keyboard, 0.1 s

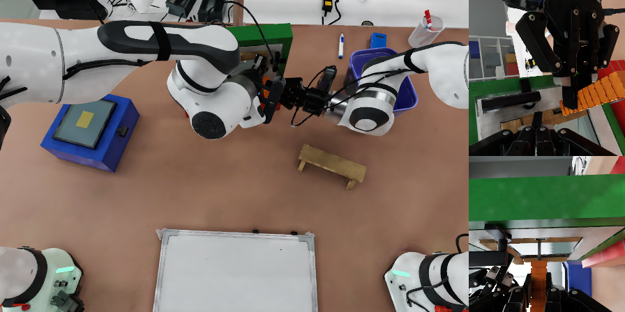R 109 722 519, -93 -1 36, -1 100 0, 21. L 89 676 546, 39 48 78, -23 88 -43, 0. Camera 927, 1 93 38, 100 -1 0

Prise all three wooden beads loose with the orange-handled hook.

R> s2 x21 L> x1
